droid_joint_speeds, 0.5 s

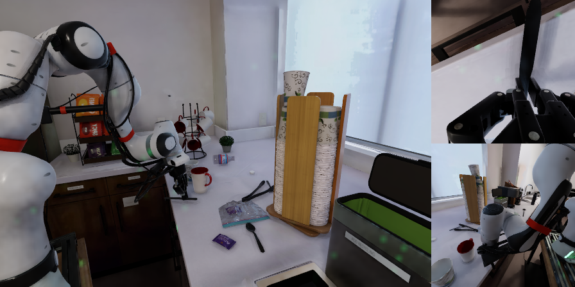R joints 38 24 -13 -130 -14 158 82, 506 216 31, 13 -12 -98, 68 73 0, 15. Camera 143 -574 512, 54 79 -27, 82 -58 -4

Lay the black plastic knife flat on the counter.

[-0.62, 0.07, 0.31, 0.15, 0.18, 0.11, -1.43, 1.00]
